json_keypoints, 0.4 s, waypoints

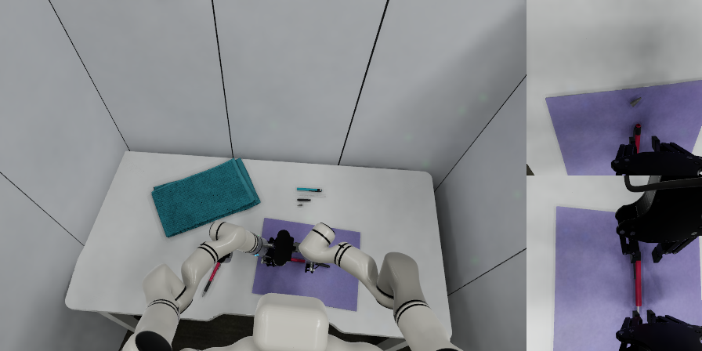R 365 -73 31, 16 -1 -99, 98 -10 16, 17. L 375 18 40, 11 -45 -88, 98 -10 18, 29. Camera -44 44 1316, 48 3 -87, 5 -100 -1
{"right": {"points": [345.4, -71.8, 149.6, 346.8, -71.5, 28.2, 383.3, -75.2, 34.3]}, "left": {"points": [361.1, 72.5, 146.2, 398.6, 15.9, 44.3, 351.0, 20.6, 35.7]}}

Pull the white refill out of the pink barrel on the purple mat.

{"right": {"points": [347.0, -73.3, 132.5, 347.4, -73.8, 11.2, 383.3, -77.5, 16.8]}, "left": {"points": [361.4, 71.4, 129.0, 397.6, 14.8, 26.8, 351.3, 19.9, 18.6]}}
